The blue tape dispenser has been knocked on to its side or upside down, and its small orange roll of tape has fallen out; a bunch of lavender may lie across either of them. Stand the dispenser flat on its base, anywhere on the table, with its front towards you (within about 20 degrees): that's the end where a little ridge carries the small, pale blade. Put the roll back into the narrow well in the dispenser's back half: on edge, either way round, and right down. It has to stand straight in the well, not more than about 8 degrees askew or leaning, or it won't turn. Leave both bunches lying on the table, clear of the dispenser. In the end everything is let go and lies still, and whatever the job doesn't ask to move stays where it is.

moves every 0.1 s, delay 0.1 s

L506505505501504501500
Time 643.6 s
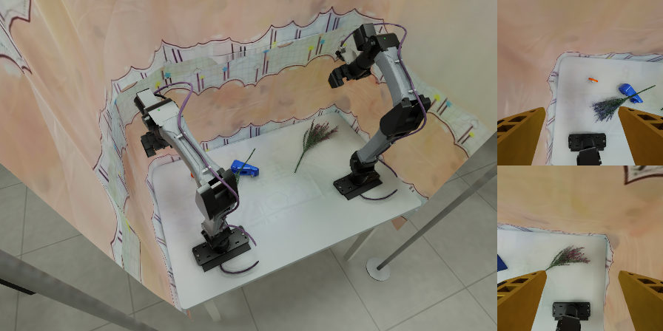C553 R585674483479587544588498547093 L430677401482590540589497546093

L512510510502509502500
L522517515503515504493
L528516519506519507493
L522507515507516507500
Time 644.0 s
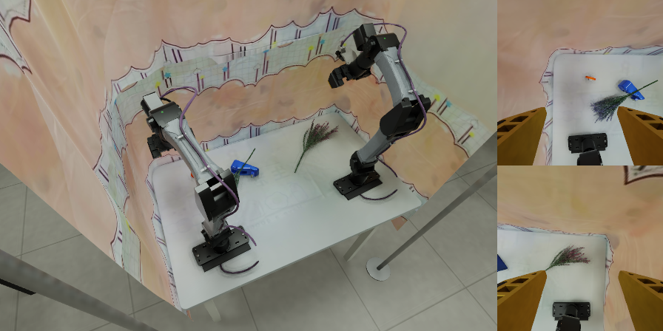C553 R585674483479587544588498547093 L434684403487591539592497539089

L521506516509516507495
L522509517510517508495
L520509514508515506500
L524509514509517506495
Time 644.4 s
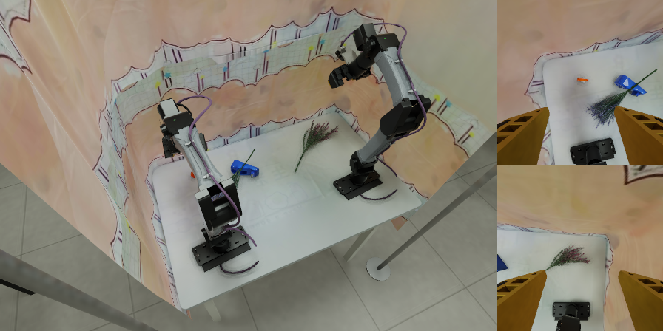C553 R585674483479587544588498547093 L443691407490589544597500523083

L525509515510518507495
L524509512509516506500
L526510511510517505495
L526511512511518506495
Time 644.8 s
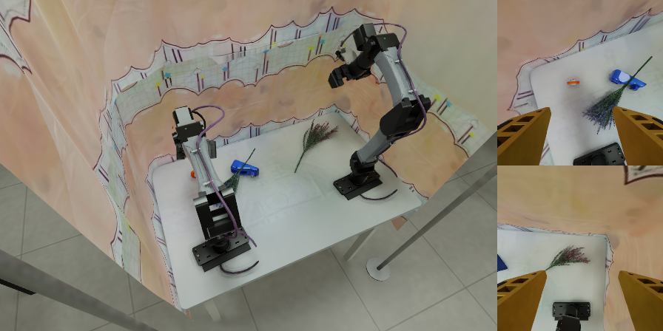C553 R585674483479587544588498547093 L451698409494587548600503507077

L524509510510516505500
L528510509510518504495
L529511509511518504495
L527510507510517504500
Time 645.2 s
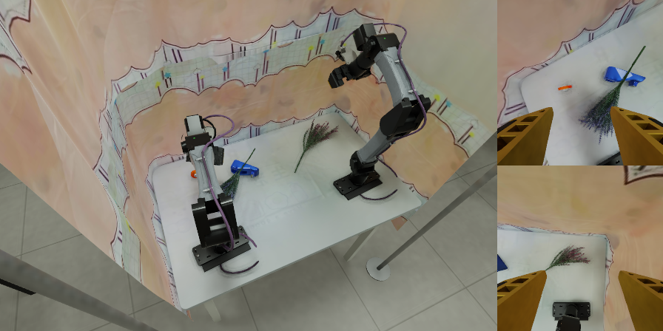C553 R585674483479587544588498547093 L458705410498585552599507492071

L529512505511518503495
L530512506512519503495
L528511504511517503500
L528512504510517502500
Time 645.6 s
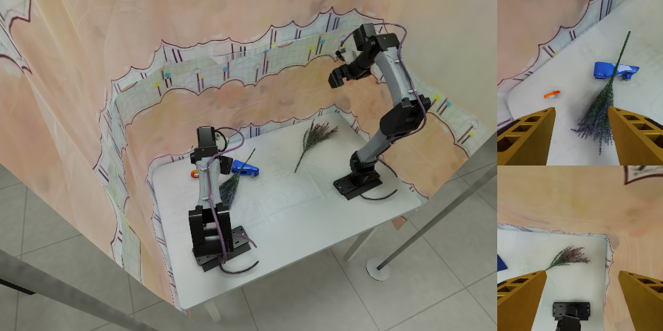C553 R585674483479587544588498547093 L467714409505583555596511475065

L526511504510517502500
L526512503509516501500
L521507503508513500500
L517503506506510500493
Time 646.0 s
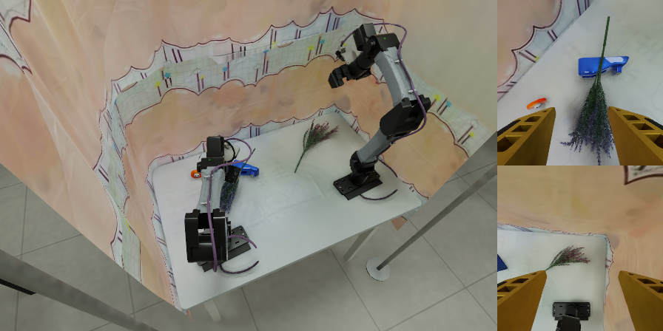C553 R585674483479587544588498547093 L474721408511582556591514462065

L514502508504509499493
L513504507502508499500
L511507506500507499500
L511507504500506499500
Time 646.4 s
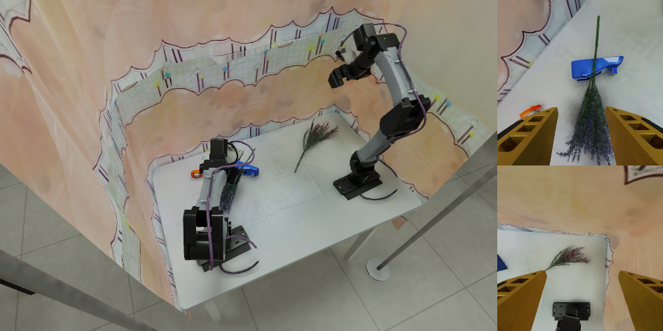C553 R585674483479587544588498547093 L477723409513581557589515457059

L509503503501506499500
L508503504500505499500
L508504504499504499500
L508505504498504498500
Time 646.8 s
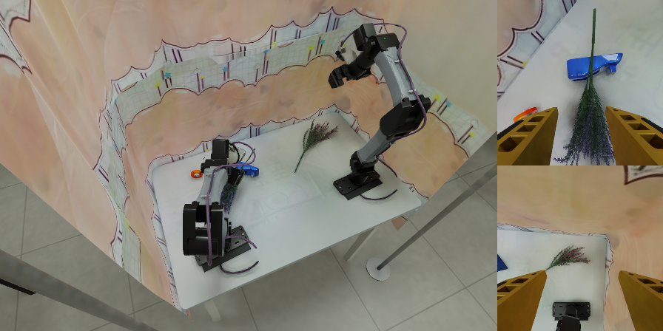C553 R585674483479587544588498547093 L478726409514583554588514455059

L507502504499504498500
L506499505500503498500
L506496505501503498500
L506494506502503498500
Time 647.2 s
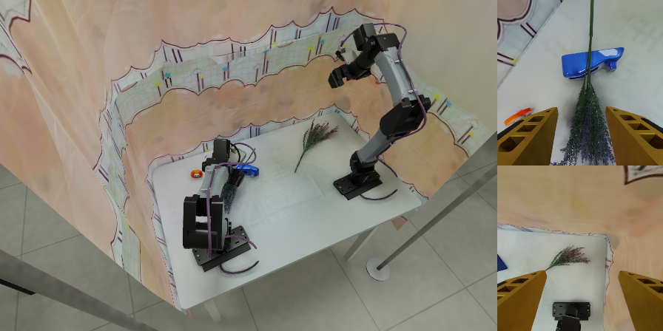C553 R585674483479587544588498547093 L479729409514586550588512453059

L506493506503503498500
L506492506503503498500
L506492506503503498500
L506492506503503498500
L506492506503503498500
L506492506503503498500
L505492505503503498500
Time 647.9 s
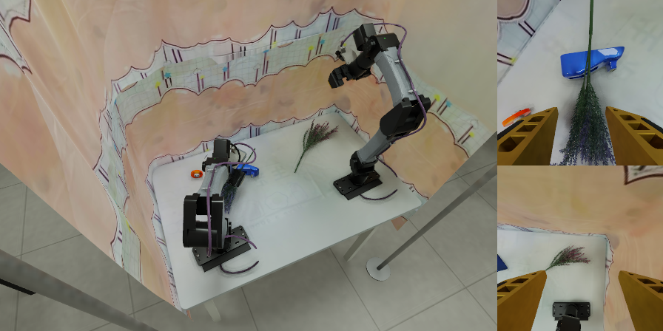C553 R585674483479587544588498547093 L479730409515586549587512453059

L504492505503503499500
L503494504503502499500
L502495503
L501495503
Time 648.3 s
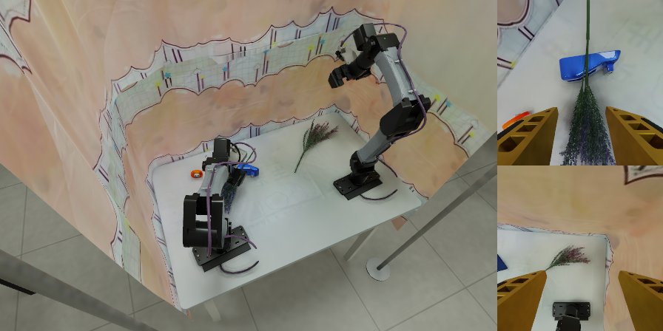C553 R585674483479587544588498547093 L480729410517585550587511451059

L501496502
L501496502
L501496502
L501496502
L501496502
L501496502
L500496502
L500496502
L500496502
L500496502
L500496502
L500497501
L500498501
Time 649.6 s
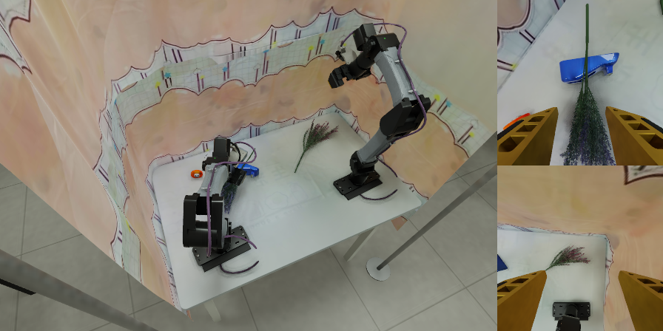C553 R585674483479587544588498547093 L480728410518584551586512451059

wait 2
L501505502497501501500
L503511503494502501500
L505520505489503501500
L506527504487503502500
L505528504487503501500
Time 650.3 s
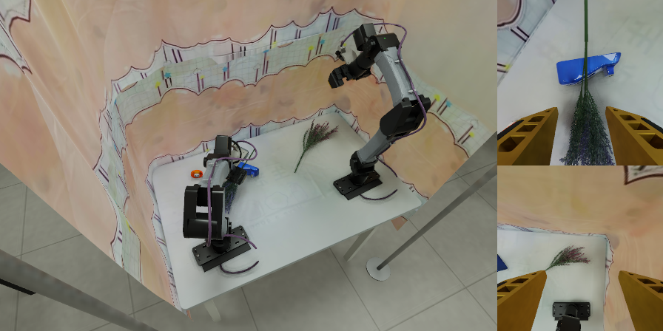C553 R585674483479587544588498547093 L481731412518588545585509449059

L505526503488503501500
L503521503489502501500
L503518502491502501500
L503514500493501501500
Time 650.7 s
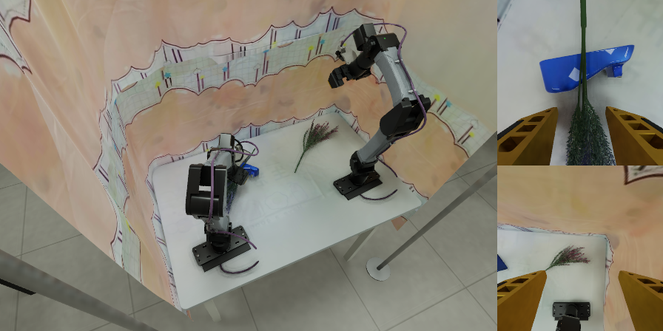C553 R585674483479587544588498547093 L483739414518592534584503446059

L502513497493501501500
L501511496494501501500
L500509496495500501500
L500508494495500500460
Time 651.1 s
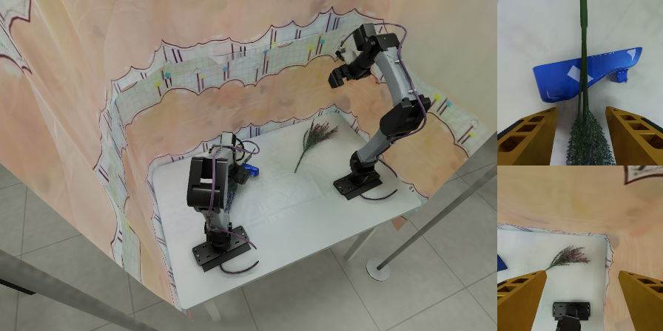C553 R585674483479587544588498547093 L483741415518593530583502445059

L500507494496500500460
L500507494496500500462
L500507494496500501480
L499507493496500501486
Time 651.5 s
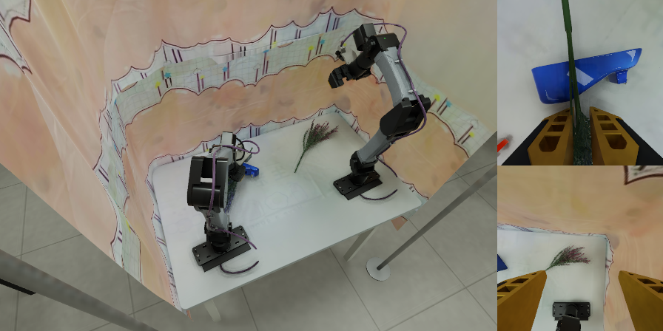C553 R585674483479587544588498547093 L484741415519593530583501444015

L499508493496500501486
L499508493496500501486
L499508493496500501490
L499508493496500501490
L499508493496500501490
L499508493496500501490
L498498494496500501490
L498488493496500501490
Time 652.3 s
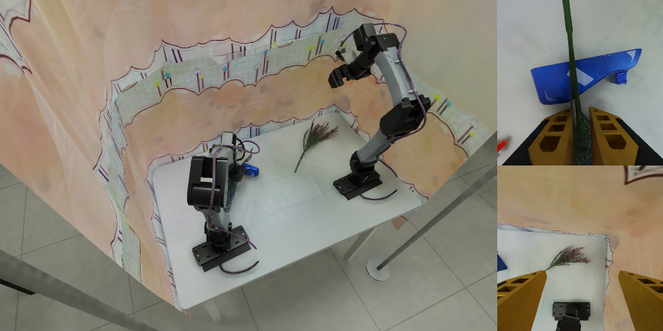C553 R585674483479587544588498547093 L484741415519594530583501444015

L500472492500500500490
L502458492504501500490
L506456490513503499490
L509460488518504498490
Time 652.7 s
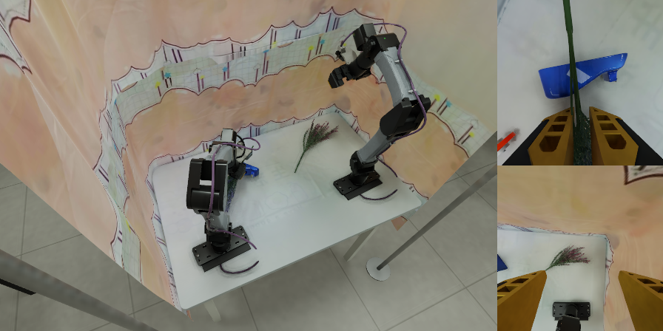C553 R585674483479587544588498547093 L484734415519593532582502443015

L508472487518504498490
L506485486515503498490
L505490493512502499490
L504490498512502499490
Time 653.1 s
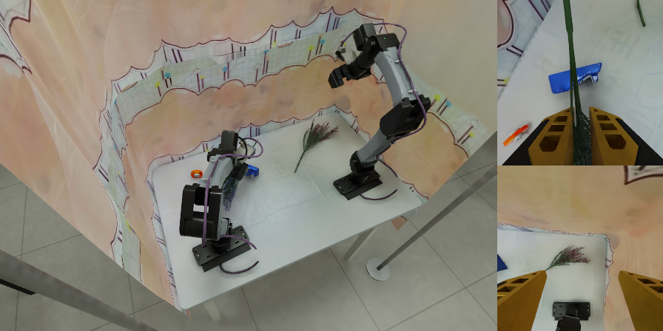C553 R585674483479587544588498547093 L487726412522586545580510441015

L502490502510501499490
L500492502508500499490
L500494502506500500490
L500496501505500500490
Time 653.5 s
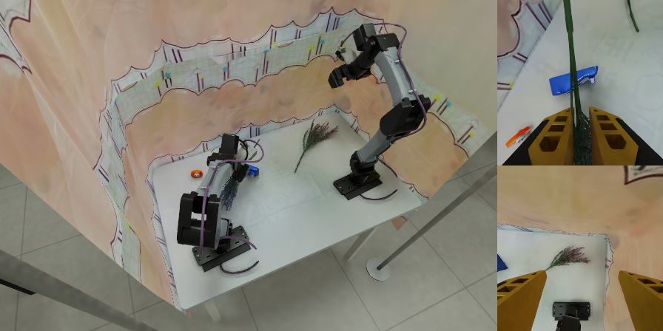C553 R585674483479587544588498547093 L488724411524583550579513440015

L499496500504499500490
L498496500504499500490
L498496501504499500490
L498496501504499500490
L498496501504499500490
L498496501504499500490
L498496501504499500490
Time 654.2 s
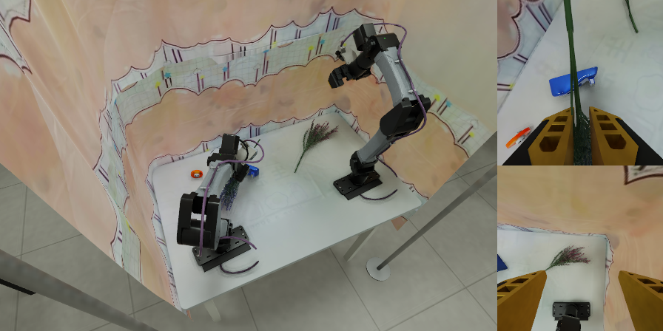C553 R585674483479587544588498547093 L489724411525582551579514440015

L498496501504499500490
L498498501
hold
hold
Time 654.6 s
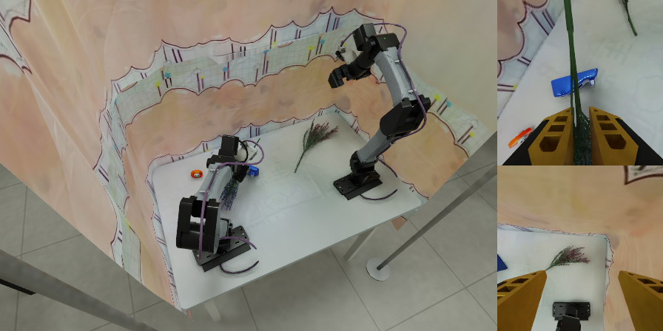C553 R585674483479587544588498547093 L489723411525581553579515440015

hold
hold
L509503496496502501490
L521506492492505502490
